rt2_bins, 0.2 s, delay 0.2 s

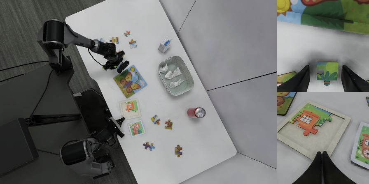R 179 -127 16, 77 25 -58, 32 -95 1, 0. L 274 193 13, 1 -1 -100, -94 -33 -1, 44. Camera 275 -124 1032, 5 10 -99, 91 -40 1

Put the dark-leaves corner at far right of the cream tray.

0 128 128 128 128 128 128 254 127 127 138 128 128 128 190
